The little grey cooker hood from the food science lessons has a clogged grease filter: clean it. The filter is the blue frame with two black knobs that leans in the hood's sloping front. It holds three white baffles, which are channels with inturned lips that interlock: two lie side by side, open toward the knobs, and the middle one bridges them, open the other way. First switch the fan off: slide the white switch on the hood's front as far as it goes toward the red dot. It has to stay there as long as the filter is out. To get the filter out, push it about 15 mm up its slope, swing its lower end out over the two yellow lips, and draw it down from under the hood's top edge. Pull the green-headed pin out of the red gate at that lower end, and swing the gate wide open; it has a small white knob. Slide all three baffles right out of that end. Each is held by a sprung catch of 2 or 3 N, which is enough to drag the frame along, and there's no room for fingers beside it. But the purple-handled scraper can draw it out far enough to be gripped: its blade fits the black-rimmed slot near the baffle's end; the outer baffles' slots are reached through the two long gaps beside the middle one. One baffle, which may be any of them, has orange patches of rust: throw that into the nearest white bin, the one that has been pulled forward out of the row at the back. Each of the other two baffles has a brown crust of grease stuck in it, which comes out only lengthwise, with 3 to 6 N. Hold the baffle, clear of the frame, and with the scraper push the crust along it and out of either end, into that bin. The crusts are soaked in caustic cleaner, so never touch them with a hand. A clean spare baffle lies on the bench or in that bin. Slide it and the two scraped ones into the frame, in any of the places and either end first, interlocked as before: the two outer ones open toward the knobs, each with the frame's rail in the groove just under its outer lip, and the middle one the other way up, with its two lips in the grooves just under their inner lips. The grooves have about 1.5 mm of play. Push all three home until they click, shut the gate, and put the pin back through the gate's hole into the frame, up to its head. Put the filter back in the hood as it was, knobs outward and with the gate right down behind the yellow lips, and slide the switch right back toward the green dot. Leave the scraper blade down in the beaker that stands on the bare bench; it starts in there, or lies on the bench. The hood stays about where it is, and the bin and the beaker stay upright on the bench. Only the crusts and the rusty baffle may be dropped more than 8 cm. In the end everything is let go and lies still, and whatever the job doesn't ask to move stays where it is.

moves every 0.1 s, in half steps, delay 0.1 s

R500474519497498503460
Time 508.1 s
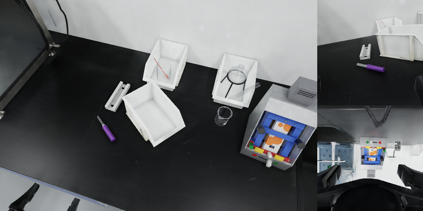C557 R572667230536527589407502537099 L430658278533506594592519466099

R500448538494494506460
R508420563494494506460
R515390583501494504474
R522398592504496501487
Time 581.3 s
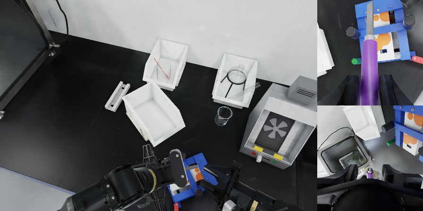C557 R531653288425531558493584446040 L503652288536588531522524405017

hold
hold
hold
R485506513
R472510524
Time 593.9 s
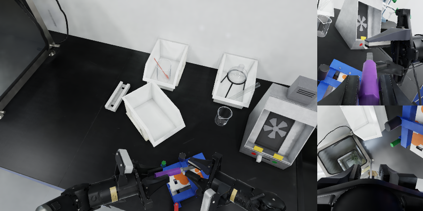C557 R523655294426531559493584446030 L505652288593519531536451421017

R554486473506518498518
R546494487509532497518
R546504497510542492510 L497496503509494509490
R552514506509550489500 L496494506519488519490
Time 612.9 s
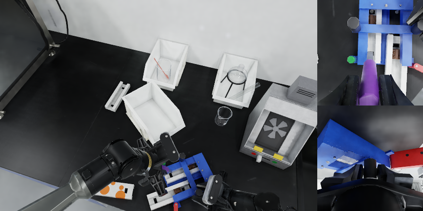C557 R530684282436571530458500409022 L502660294539591516537500407017

L502494499
hold
hold
hold
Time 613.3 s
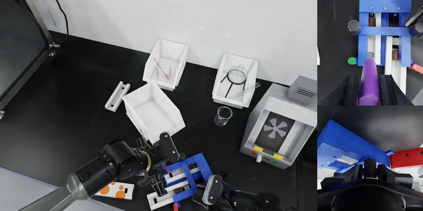C557 R530684282436571530458500409022 L502658294541590517536501407017

hold
L501508502499500503490
L501514502
L501516502497502505490
L499522503496502506490
L499528503494502506490
L499528503494500506490
L498522501496500506490
L497516499495498504490
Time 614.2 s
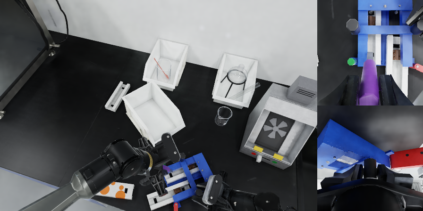C557 R530684282436571530458500409022 L503661295539591515535501406017

L498512501
L496510501
L496510501
L496510499
L497508499
L497506499
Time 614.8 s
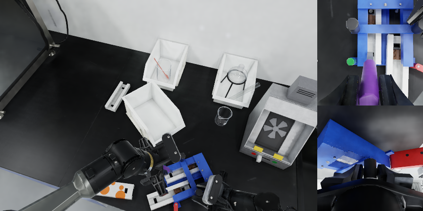C557 R530684282436571530458500409022 L503662295538591515535501406017

L497504499
hold
hold
hold
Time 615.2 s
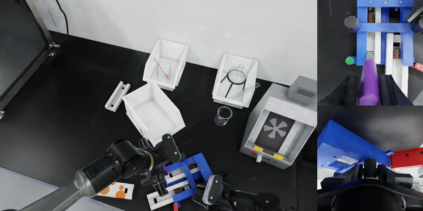C557 R530684282436571530458500409022 L502662295538592514535500406017

hold
L498512501
L498522501
L498528501
L501522502
L501520504
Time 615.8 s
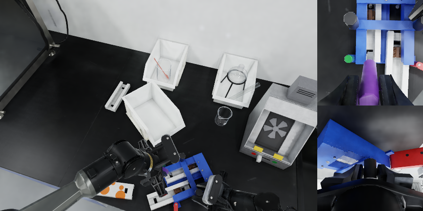C557 R530684282436571530458500409022 L502665294537592513536499407017

L501520502
L501522502
L501524502
L501522502
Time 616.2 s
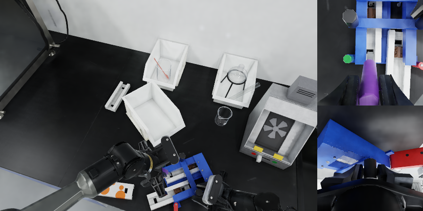C557 R530684282436571530458500409022 L502667294537592514536499407017

L501516502
L501512502
L501508502
L501506502
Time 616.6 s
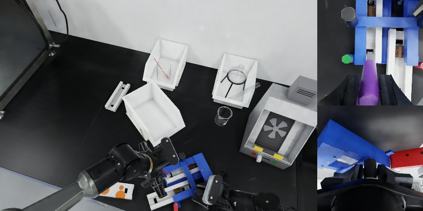C557 R530684282436571530458500409022 L502669294537592514536499407017

L501506502
L501506502
L501506502
hold
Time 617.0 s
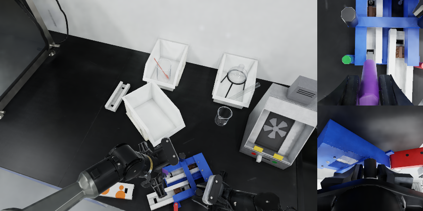C557 R530684282436571530458500409022 L502669295538592514536500407017

hold
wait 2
L500504500
L500510500
L500514500
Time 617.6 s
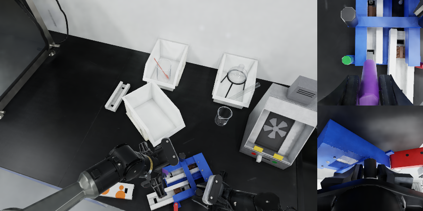C557 R530684282436571530458500409022 L502670295538592514535500406017

L501516502
L503510501
L503504501
L485502494
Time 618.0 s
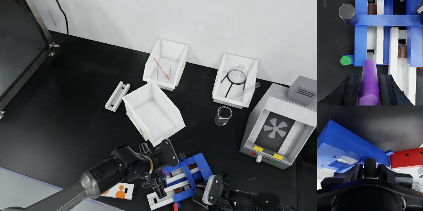C557 R530684282436571530458500409022 L502672295538592514535500406017

L471500489
L459500484501500502490
L451500480
L461502485
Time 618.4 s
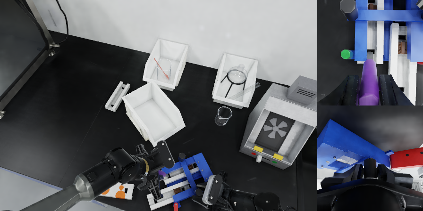C557 R530684282436571530458500409022 L498672293538591515536500407017

L468502487
L471502489
L473502490
L478498490
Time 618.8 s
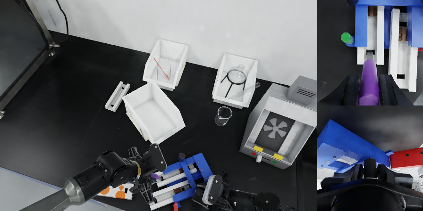C557 R530684282436571530458500409022 L493673292537592514536500407017

L482498491
L482498491
L483500493
L487500494
